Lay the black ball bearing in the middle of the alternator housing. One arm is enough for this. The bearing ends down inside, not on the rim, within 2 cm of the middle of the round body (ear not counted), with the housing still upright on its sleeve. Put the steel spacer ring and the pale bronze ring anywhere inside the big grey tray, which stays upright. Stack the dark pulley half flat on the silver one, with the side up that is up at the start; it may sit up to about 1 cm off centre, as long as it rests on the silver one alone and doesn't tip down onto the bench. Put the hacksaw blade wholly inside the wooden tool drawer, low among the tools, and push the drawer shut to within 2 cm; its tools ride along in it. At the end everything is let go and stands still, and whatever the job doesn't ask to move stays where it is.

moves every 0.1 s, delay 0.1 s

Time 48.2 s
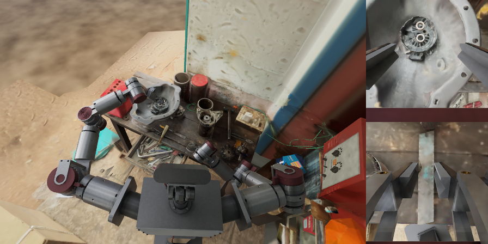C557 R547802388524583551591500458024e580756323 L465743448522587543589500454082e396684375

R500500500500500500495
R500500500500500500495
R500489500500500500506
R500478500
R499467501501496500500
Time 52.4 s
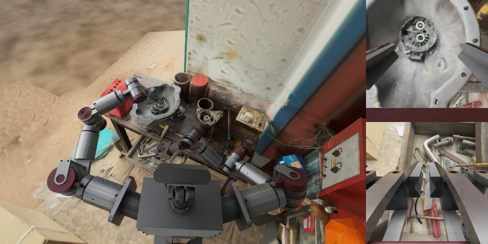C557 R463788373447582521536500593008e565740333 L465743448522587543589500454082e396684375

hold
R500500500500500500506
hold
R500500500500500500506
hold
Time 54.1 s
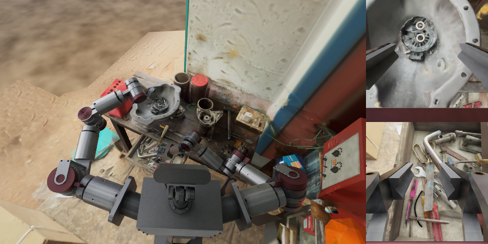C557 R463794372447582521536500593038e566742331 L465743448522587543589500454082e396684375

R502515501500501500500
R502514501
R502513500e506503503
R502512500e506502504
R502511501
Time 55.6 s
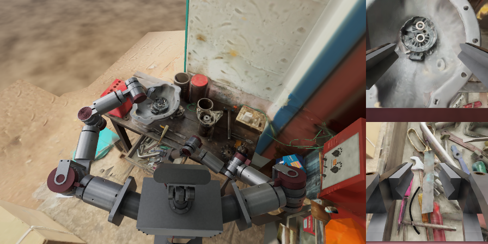C557 R465808373447582522537500593038e570747329 L465743448522587543589500454082e396684375

R501503501
R500503501
R500503500
R500502500
R500502500
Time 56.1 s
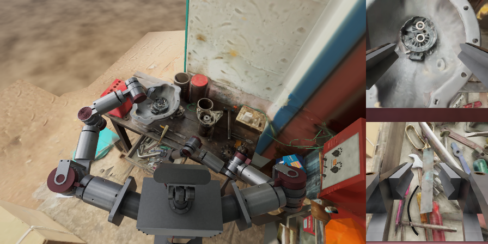C557 R465809373447582522538499593038e571747330 L465743448522587543589500454082e396684375

R500502500
R500503500
R501503500
R501503500
R500503500
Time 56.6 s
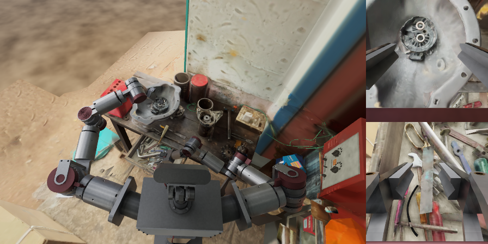C557 R465810373447582522538499593038e571747330 L465743448522587543589500454082e396684375

R500502500
R500502500
hold
hold
hold
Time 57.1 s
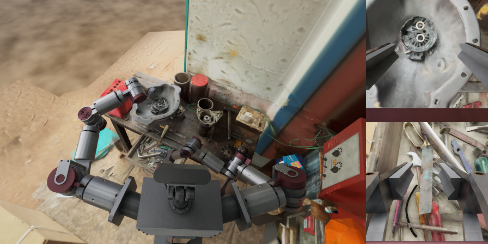C557 R465811373447582522538499593038e571747330 L465743448522587543589500454082e396684375

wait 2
R497508501499501500500e497499498
R493521503499503500500e491497494
R492523503500503500500e491497493
R495511500e495498496
R499502500
hold
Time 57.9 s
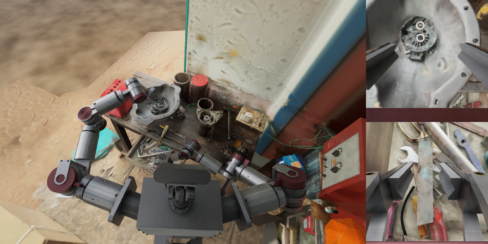C557 R464819375448582523541501591038e569747328 L465743448522587543589500454082e396684375

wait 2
R499501500
R499502500
R499502500
R498502500
R498502500
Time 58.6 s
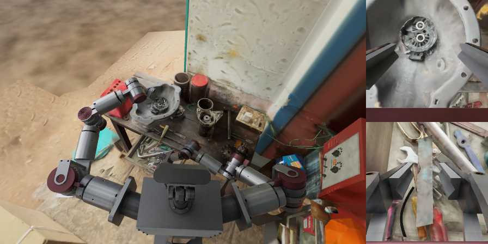C557 R463820375448582523541500591038e568746328 L465743448522587543589500454082e396684375

R499502501
R499501500
hold
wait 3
R500500500500501500495
R500500500500502500495
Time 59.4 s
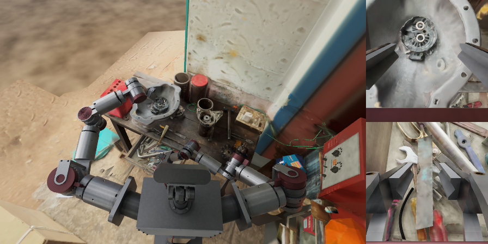C557 R463820375448582523541500591037e568746328 L465743448522587543589500454082e396684375

R500493500500501500492
R500485500500500500492
R500481500500500500492
R500480501501500500492
R501488501500501500492
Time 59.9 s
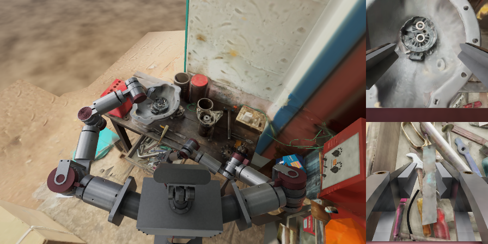C557 R462814374448582523541500591025e568746328 L465743448522587543589500454082e396684375

R501496501500501500492
R500499501500501500492
R500500501500501500492
R500500501500501500494
R501500501500500500495
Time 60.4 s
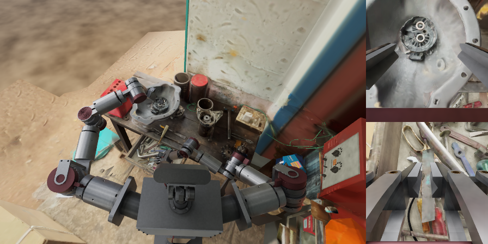C557 R462812374448582524541500591011e568745329 L465743448522587543589500454082e396684375

R500500500500500500495
R500500500500500500495
hold
hold
hold
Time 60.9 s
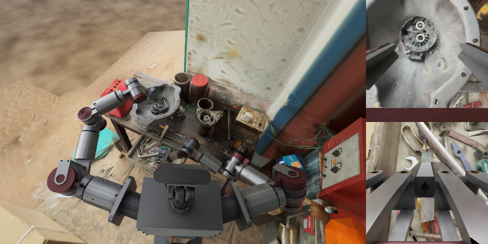C557 R462812374448582524541500591000e568745329 L465743448522587543589500454082e396684375

R500501500500500500535
R500502500500500500535
R500502500500500500527
R500503500500500500509
R499503501
R499502501
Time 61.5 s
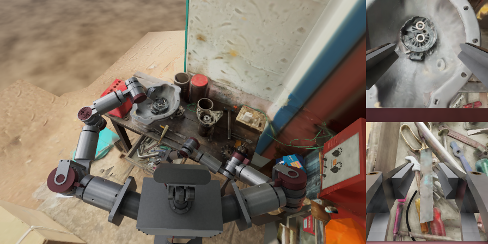C557 R463813375448582524542500591035e568745329 L465743448522587543589500454082e396684375

R500502500
R500502500
R500503500
R500503500
R500503500
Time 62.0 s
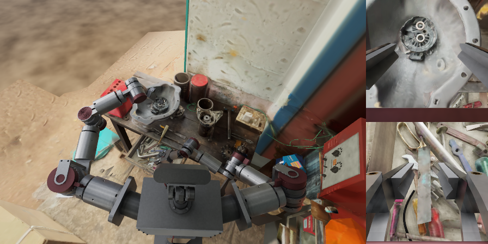C557 R463814376448582524542499591035e568745329 L465743448522587543589500454082e396684375

R500503500
R500502500
R500502501
R500503500
R499503500
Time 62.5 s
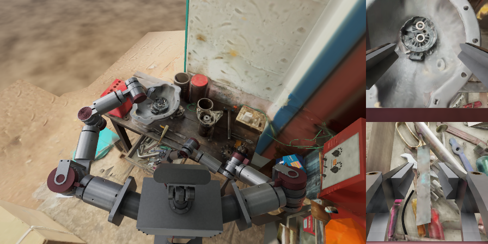C557 R463815376448582524542499591035e568745329 L465743448522587543589500454082e396684375

R499503500
R500502500
R500502500
R500502501
R500503500
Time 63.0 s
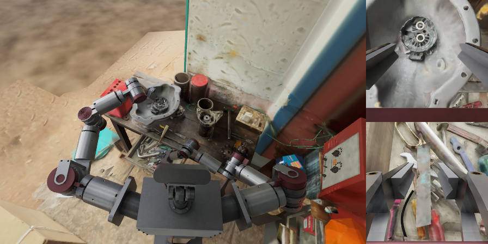C557 R463817376448582524542499591035e568745329 L465743448522587543589500454082e396684375

R500503500
R500503500
R500502500
R500502500
R499503500
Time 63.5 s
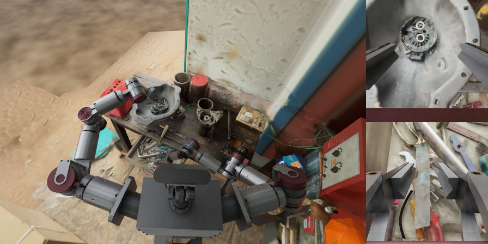C557 R463818376448582524542499591035e568745329 L465743448522587543589500454082e396684375

R499503500
R500502500
R500502500
R500502500
R500502500
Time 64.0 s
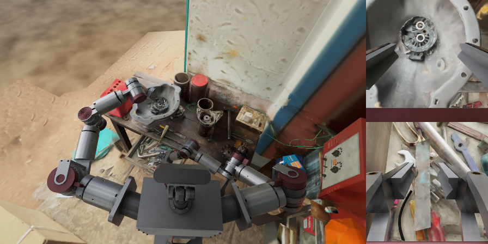C557 R463819376448582524542499591035e567745328 L465743448522587543589500454082e396684375

R500503500
R500502500
R500502500
R500503500
R500502500
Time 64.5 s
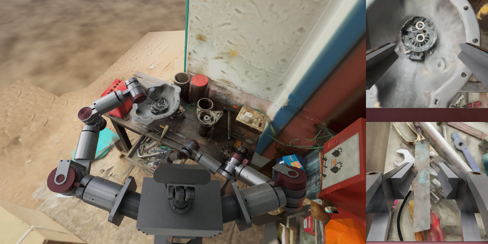C557 R463820377448582524542499591035e567745328 L465743448522587543589500454082e396684375

R500502499
R500503499
R500502500
R500502500
R500502500
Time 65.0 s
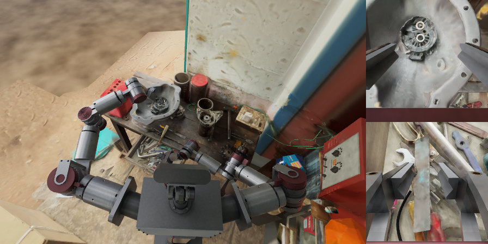C557 R462821377448582525542499591035e567745328 L465743448522587543589500454082e396684375

R500500500
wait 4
R500500500
R499501498
R499500498
R499500497
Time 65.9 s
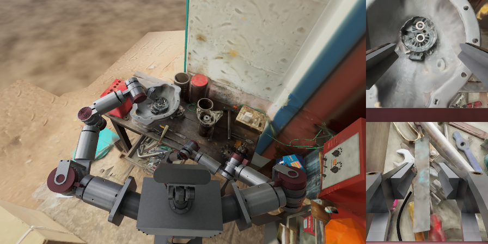C557 R462821376448582525542499591035e567745328 L465743448522587543589500454082e396684375

R499500497
R499500498
R500501498
hold
hold
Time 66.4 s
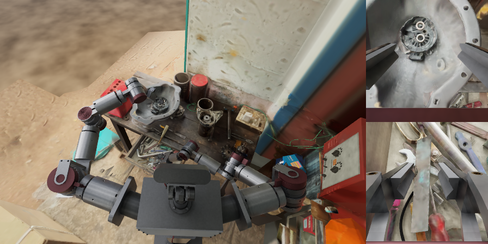C557 R462821375448582525542499591035e567745328 L465743448522587543589500454082e396684375

hold
hold
R500497500500500500509
R500494500500500500509
R500495499500500500506
R500498498
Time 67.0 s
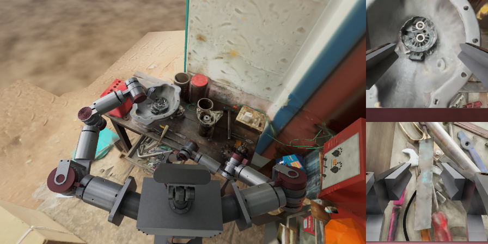C557 R461820374448582524541500591043e567745328 L465743448522587543589500454082e396684375

R500499498500501500500
R500500498500502500500
R500500498
R500500498500501500500
R501499498
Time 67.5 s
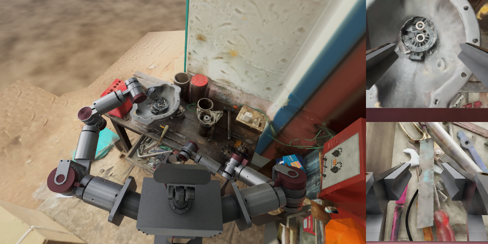C557 R462820374449582525544500590043e567746327 L465743448522587543589500454082e396684375

R501499498500501500500
hold
hold
hold
hold
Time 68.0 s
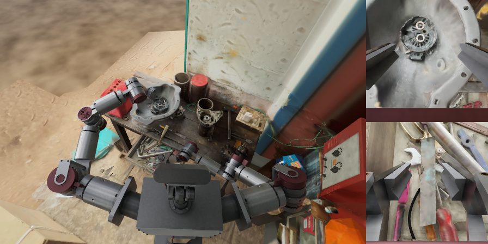C557 R462820373449582525544500590043e567746327 L465743448522587543589500454082e396684375

R500501500
R500502500
R500502500
hold
R500502500
R501503500
R501503500
hold
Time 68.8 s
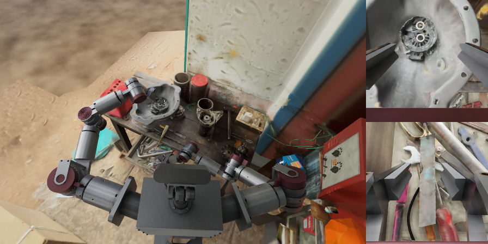C557 R462821373449582525545500589043e567747327 L465743448522587543589500454082e396684375

R500502500
R500502500
R501503500
R500500500
R500500500
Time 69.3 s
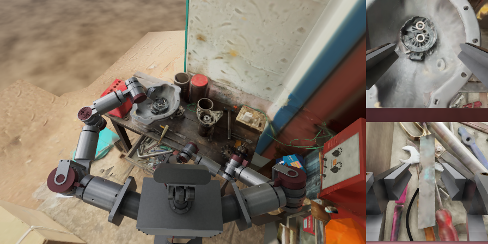C557 R462821373449582526544500590044e568747326 L465743448522587543589500454082e396684375

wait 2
R501500500500500500495
R500500501500500500495
R500500501500500500492
R500500500500500500492
R500500500500500500492
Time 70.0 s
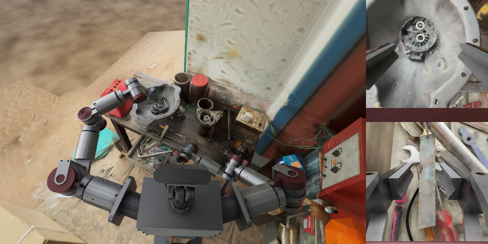C557 R462821373449582526544499590035e567747326 L465743448522587543589500454082e396684375

R500500500500500500492
R500500500500500500492
R500500500500500500492
R500500501500500500492
R500500500500500500492
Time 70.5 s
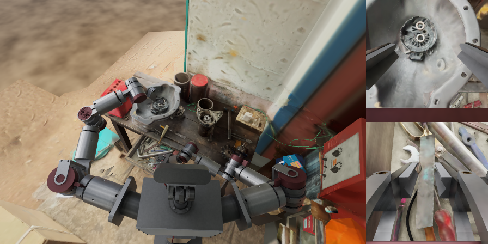C557 R462821373449582526544500590024e567747326 L465743448522587543589500454082e396684375

R500500500500500500492
R500500500500500500495
R500493500500500500506
R500486500
R500481501
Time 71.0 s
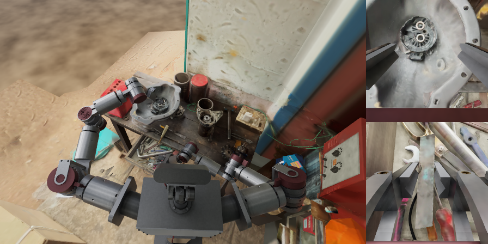C557 R462819372449582525544500590023e568747327 L465743448522587543589500454082e396684375

R500480502
R500488502
R500496501
hold
hold
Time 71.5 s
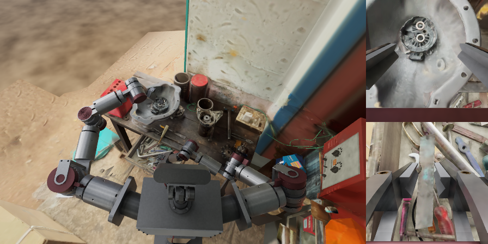C557 R462814372449582525544500590023e568746328 L465743448522587543589500454082e396684375

hold
R500506501500498501500
R500512502500497501500
R501514502500498500500
R500511501
R500510500
R500507499
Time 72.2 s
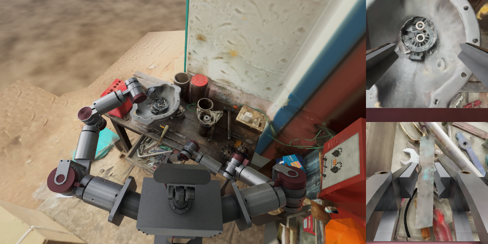C557 R463820374448582524542499591023e569747328 L465743448522587543589500454082e396684375

R500504499
R499501499500499500514
R500500500500499500510
R500500500500500500507
hold
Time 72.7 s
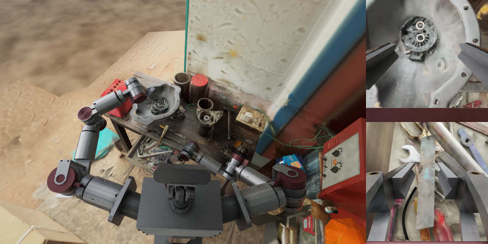C557 R463821374448582524541500591033e569747328 L465743448522587543589500454082e396684375

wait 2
R500486500
R500472500
R502461491501501501495
R504456482501503501495
R505463478501503501492
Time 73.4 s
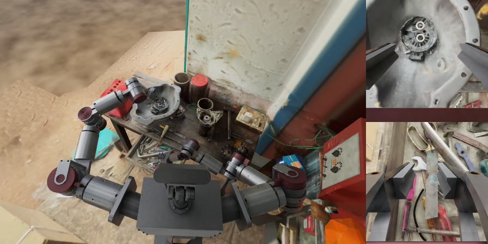C557 R463806369447581525543500590030e569747329 L465743448522587543589500454082e396684375

R504469477501503501492
R503484486500501500492
R501495496500500500492e501499504
R500500500500500500492
R500500501500500500492
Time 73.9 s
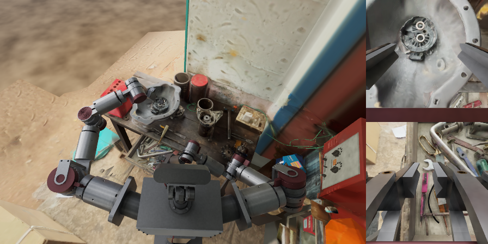C557 R464799363448581527545500589016e570748328 L465743448522587543589500454082e396684375

R500500500500500500493
R500500500500500500495
hold
hold
hold
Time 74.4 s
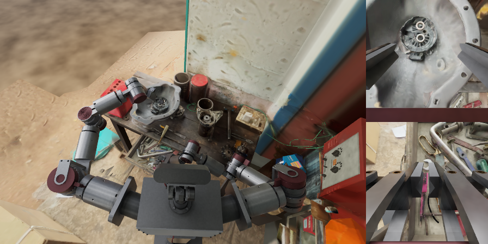C557 R464799363448581527545500589007e570748327 L465743448522587543589500454082e396684375

hold
R503506485e503507492
R510516450501500499500e507520475
R515520423e510527460
R511513431499499500500e508521464
R505506465e504510482
R501502491
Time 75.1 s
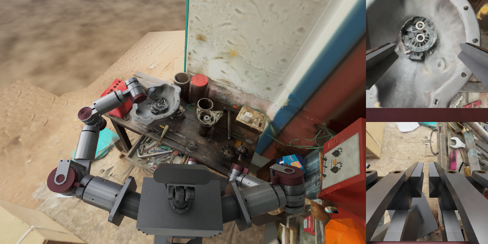C557 R467804337447581526545500589007e573756316 L465743448522587543589500454082e396684375

hold
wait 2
R501506501
R502511502
R502514503
R502515503e506501508
